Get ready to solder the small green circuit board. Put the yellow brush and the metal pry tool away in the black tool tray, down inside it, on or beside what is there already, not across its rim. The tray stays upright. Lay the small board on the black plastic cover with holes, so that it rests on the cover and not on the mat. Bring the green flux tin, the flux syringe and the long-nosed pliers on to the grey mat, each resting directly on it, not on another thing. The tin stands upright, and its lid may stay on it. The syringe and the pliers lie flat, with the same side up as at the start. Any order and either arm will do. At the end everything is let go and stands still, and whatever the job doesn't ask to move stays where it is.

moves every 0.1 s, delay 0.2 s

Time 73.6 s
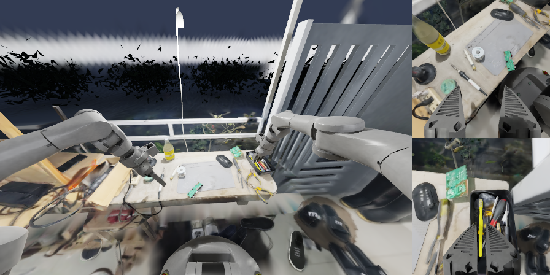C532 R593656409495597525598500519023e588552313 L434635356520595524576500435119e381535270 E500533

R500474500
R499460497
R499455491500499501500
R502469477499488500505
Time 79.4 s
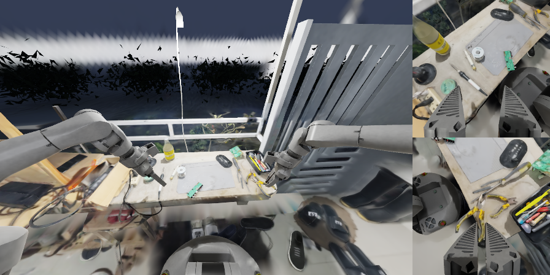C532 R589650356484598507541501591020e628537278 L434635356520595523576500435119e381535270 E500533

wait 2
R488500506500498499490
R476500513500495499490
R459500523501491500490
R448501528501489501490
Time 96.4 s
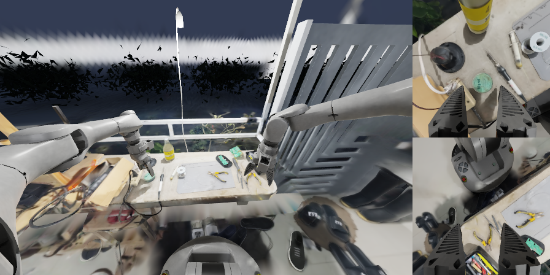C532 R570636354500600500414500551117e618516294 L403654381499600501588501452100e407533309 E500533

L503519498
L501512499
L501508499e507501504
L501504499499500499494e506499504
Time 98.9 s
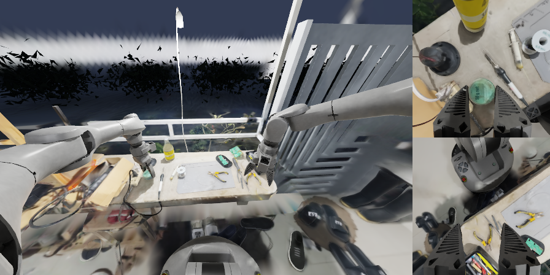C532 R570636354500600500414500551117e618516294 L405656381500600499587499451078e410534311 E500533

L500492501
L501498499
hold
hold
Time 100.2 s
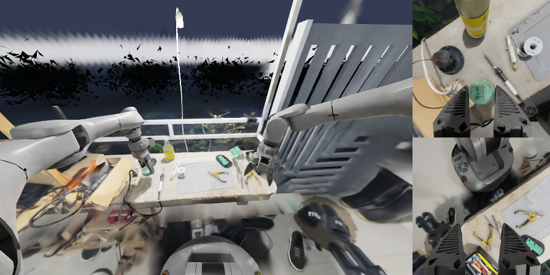C532 R570636354500600500414500551117e618516294 L406648382499600501588502452078e408530310 E500533

L567498493
L572494497501499499500
L577494496501498498500e527487514
L580496493e529495514
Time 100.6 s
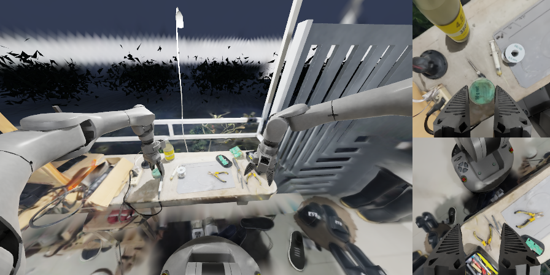C532 R570636354500600500414500551117e618516294 L427650379499600500589501454078e415526314 E500533

L581496495500498499500e532500514
L577499493
L572501492
L570501491499499498500
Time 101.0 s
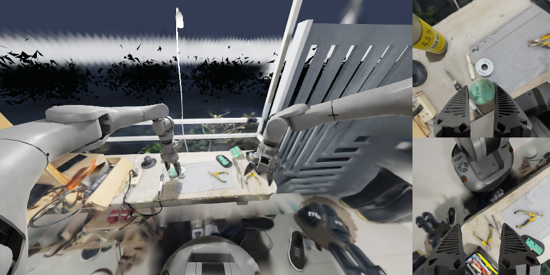C532 R570636354500600500414500551117e618516294 L451649377498600501590502456077e424524318 E500533

L564509492499498498500
L557518494499498498500e539505507
L538526493e530510505
L525526496
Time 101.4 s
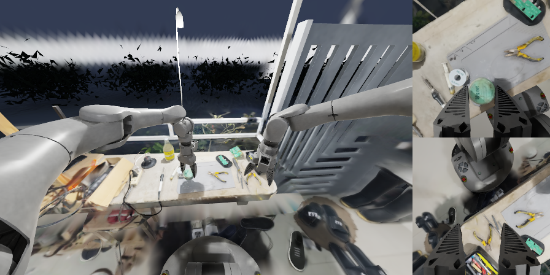C532 R570636354500600500414500551117e618516294 L474652375498600501590502457077e437526322 E500533

L509524497
L501519500
L500513501
L500510501
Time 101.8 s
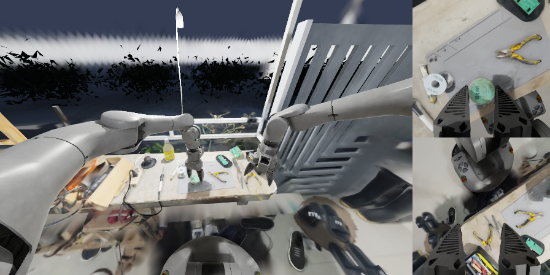C532 R570636354500600500414500551117e618516294 L483660373500600499591499458077e445530323 E500533

L500506501501500500522e505497500
L499503501501500500522e504495500
L506497502501499499513
L509498498
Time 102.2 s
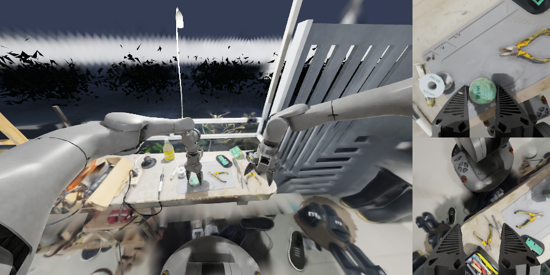C532 R570636354500600500414500551117e618516294 L481664373499600500590501457091e446531323 E500533

L508500496
L508500495
L505500497
L502500498
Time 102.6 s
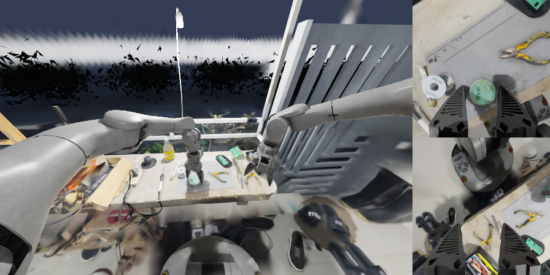C532 R570636354500600500414500551117e618516294 L482663374499600501591501458097e446530323 E500533

hold
hold
hold
hold
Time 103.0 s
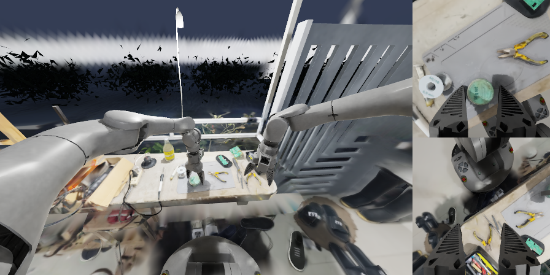C532 R570636354500600500414500551117e618516294 L483664373500600500591500458097e446530323 E500533

L500487500
L500473500
L493462503
L487456504
L467468509504497499494
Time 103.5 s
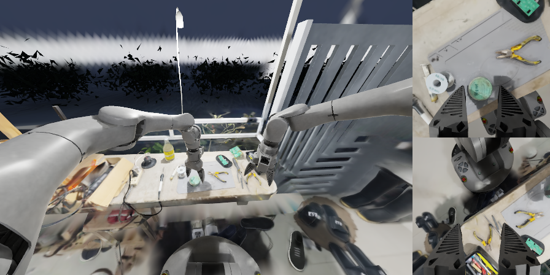C532 R570636354500600500414500551117e618516294 L482657373500600500591500459097e443526322 E500533

L450482513507493498494
L437494515508490497488
L430499519509491498488
L426502520509491500488
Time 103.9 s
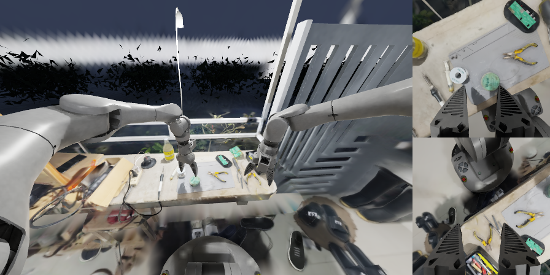C532 R570636354500600500414500551118e618516294 L470647375503600505594499465089e428519319 E500533

L428502520509491500488
L454501514506495501488
L479501506502499502488
L492501504501501502488
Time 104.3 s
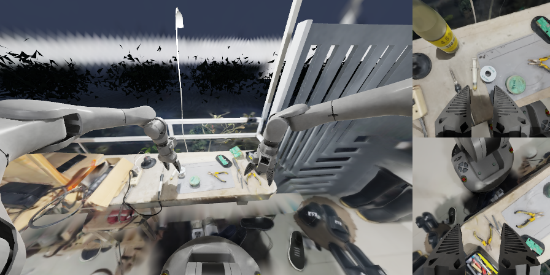C532 R569636354500600500414500551118e618516294 L444647381506599515597498478065e409519310 E500533

L492501504502501502488
L492501504502502502492
L491501505502501503500
L495500503
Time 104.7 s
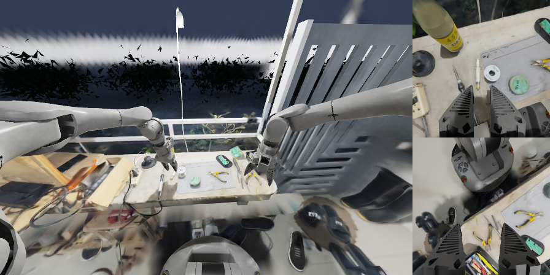C532 R570636354500600500414500551118e618516294 L444647382506599516597498477046e407519309 E500533

L498500502
hold
hold
hold
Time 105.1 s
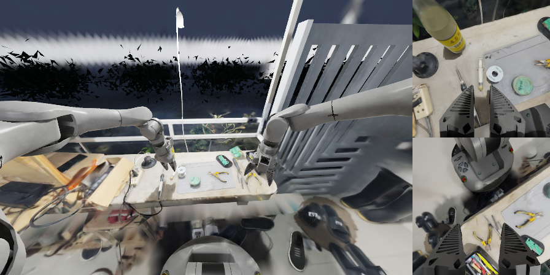C532 R570636354500600500414500551118e618516294 L443647382504599517597500477046e408520309 E500533

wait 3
L499513501
L498525502
L498533500
L498534499499499500500
L499527498
L499520498
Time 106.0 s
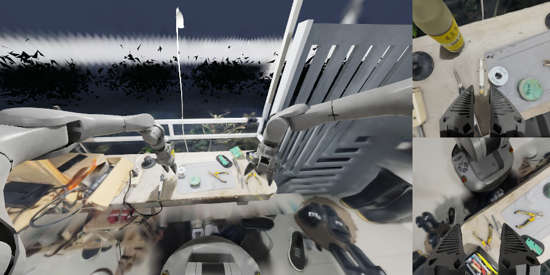C532 R570636354500600500414500551118e618516294 L442656384504598518597500477046e409524311 E500533

L499513498
L499509498
L499505499500500500495
L499502499500500500495
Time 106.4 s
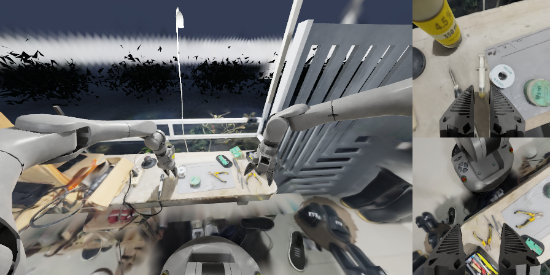C532 R570636354500600500414500551118e618516294 L442663384504598517597500477046e411527312 E500533

L499501498499500500492
L499501498499500500492
L498501497499500500492e498503498
L498501497499500500492e497503498
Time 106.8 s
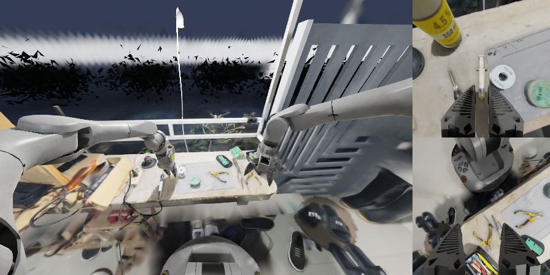C532 R570636354500600500414500551118e618516294 L442664384504598517597500478035e412528312 E500533

L497502497499499501492
L498500500500499500492
L503499499500500499492
L502499499500500499492
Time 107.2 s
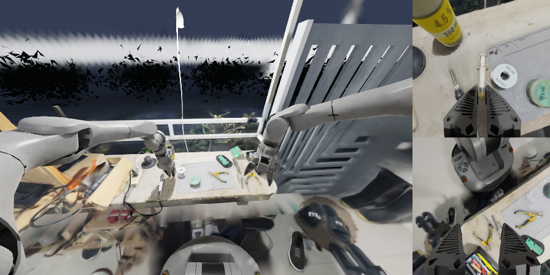C532 R570636354500600500414500551118e618516294 L441664384503599517597501478023e411529312 E500533

L502500500500500500495
L500500500500500500495
L501500500500500500506
hold
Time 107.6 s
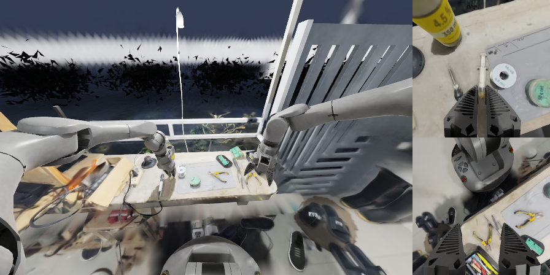C532 R570636354500600500414500551118e618516294 L442664384504599517597500478022e411529312 E500533

hold
hold
L500492500
L500484500
L502475500
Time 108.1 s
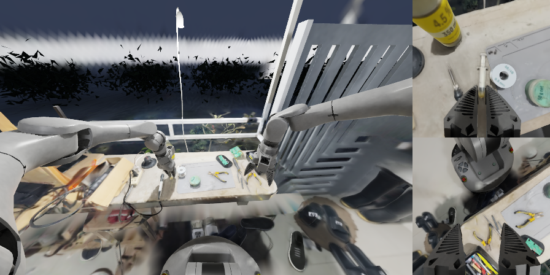C532 R570636354500600500414500551118e618516294 L441664384503599517597500477022e411528312 E500533

L505472498
L506470498
L506470498
L506481499
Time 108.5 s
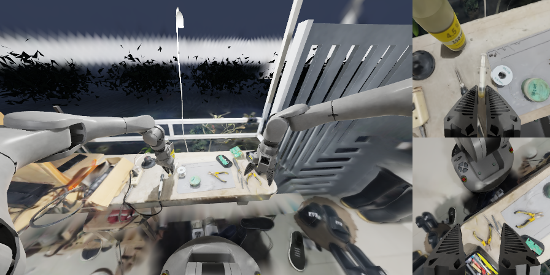C532 R570636354500600500414500551118e618516294 L440655384502598517597502477022e409525311 E500533

L506493498
L506498496
L506499497
L506499497
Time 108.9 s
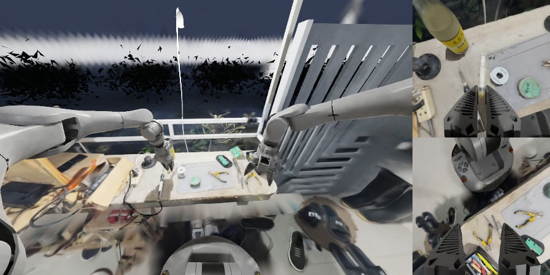C532 R570636354500600500414500551118e618516294 L440650384502598518597502477022e408521310 E500533

L506499497
L505499498
L503499498
hold
hold
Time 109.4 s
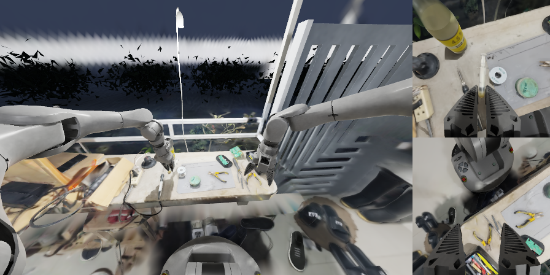C532 R570636354500600500414500551118e618516294 L441649384503598517597501477022e408521310 E500533

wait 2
L513500504500506500500
L527500507500512500500
L539500516502521502500
L549501520502526503500
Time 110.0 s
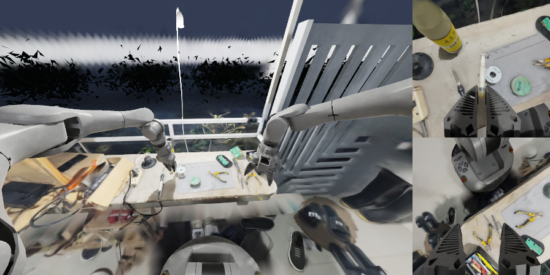C532 R570636354500600500414500551118e618516294 L449649384508599515596497471022e413521312 E500533

L557500520501528502500
L558500520501528502500
L552505519502528503500
L549510521503528502500
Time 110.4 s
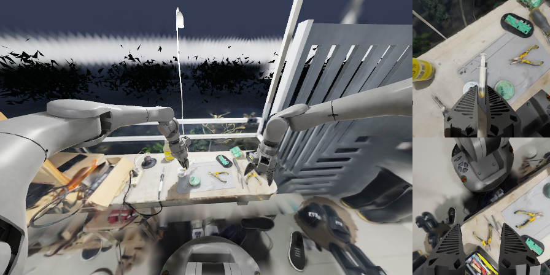C532 R570636354500600500414500551118e618516294 L471649389513599511578496438022e430521319 E500533

L533520517503517502500
L517528513503506502500
L502529506502502502500
L497522504502502502500
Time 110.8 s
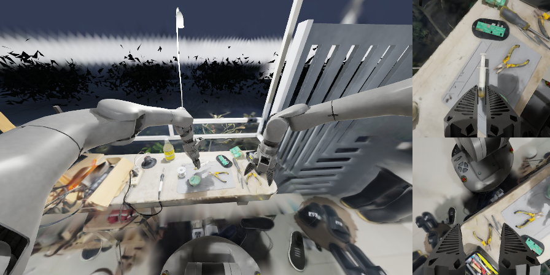C532 R570636354500600500414500551118e618516294 L486655393516598509563497422022e447524323 E500533

L494514505502502503500
L493510506502502503500
L494505506502502502521
L493503506502502502521
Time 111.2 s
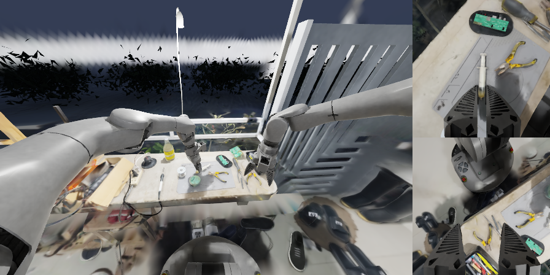C532 R570636354500600500414500551118e618516294 L487662393516598509562497422022e451530323 E500533

L493501506502501503513
L492501506502501503500
L493501505502502502500
L493501505502502502500
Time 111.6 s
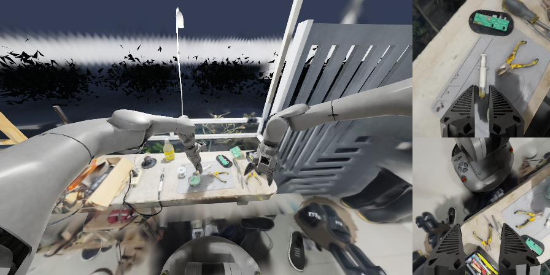C532 R570636354500600500414500551118e618516294 L487663394516598509562497422041e451530323 E500533

L495500504
L498500502
L499500502
L498500501
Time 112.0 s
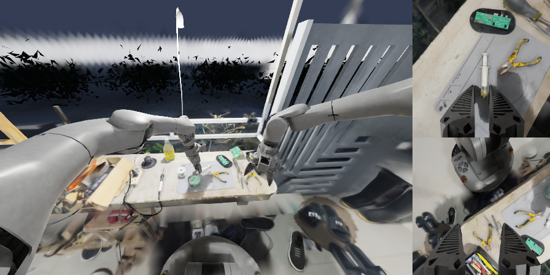C532 R570636354500600500414500551118e618516294 L486663394514598510561499421041e451530323 E500533

hold
hold
L500488501
L500476501
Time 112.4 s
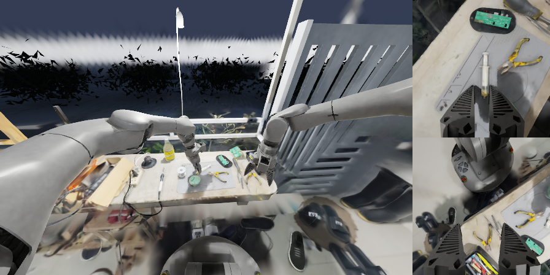C532 R570636354500600500414500551118e618516294 L485663394514598511561500421041e450530323 E500533

L498464499
L498458495
L490461483498498498513
L482466472498498498513
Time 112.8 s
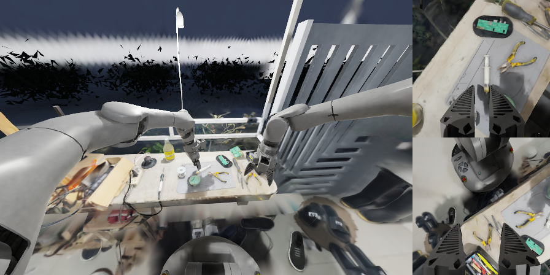C532 R570636354500600500414500551118e618516294 L484654396512598512560502420041e445524322 E500533

L470477462499498497523
L465485456499498497518
L461490452498498497526
L462490451498498497518
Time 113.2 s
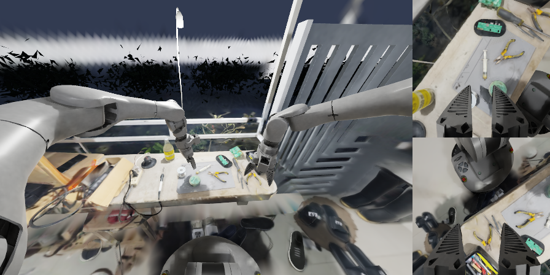C532 R570636354500600500414500551118e618516294 L472642384513598514560503420069e424513316 E500533

L462490451498498497525
L462490451498498497518
L460490454498499498526
L457490459500499499519
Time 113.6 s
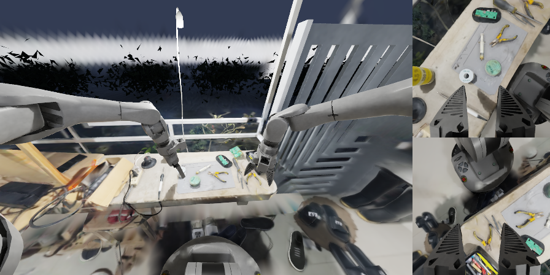C532 R570636354500600500414500551118e618516294 L458639369515598513561501420098e404510304 E500533

L475493476500499499509
L492496492
L498499499
L498500498
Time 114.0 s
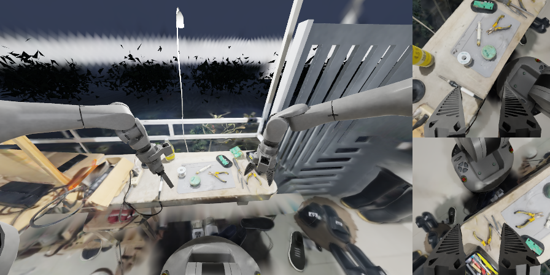C532 R570636354500600500414500551118e618516294 L446636356517598512561500421119e391510290 E500533

L498500498
L499500498
hold
hold
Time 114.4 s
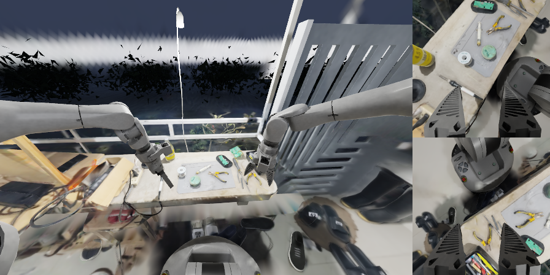C532 R570636354500600500414500551118e618516294 L446636356517598512561499421119e391509290 E500533

hold
hold
hold
hold
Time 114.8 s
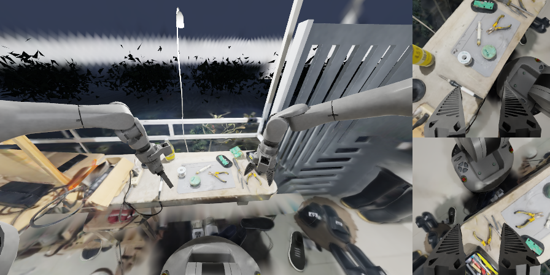C532 R570636354500600500414500551118e618516294 L445636356517598512561500421119e391509290 E500533

hold
hold
hold
hold
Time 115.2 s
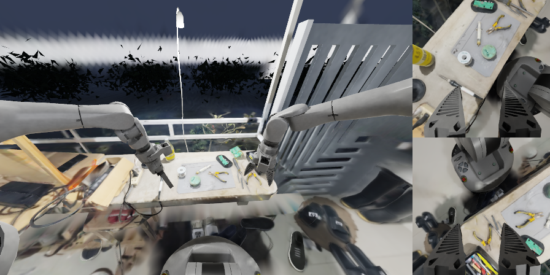C532 R570636354500600500414500551118e618516294 L445636356517598512561500421119e391509290 E500533

hold
hold
hold
hold
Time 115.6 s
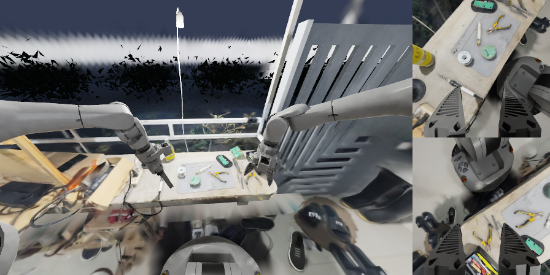C532 R570636354500600500414500551118e618516294 L445636356517598512561500421119e391509290 E500533

done
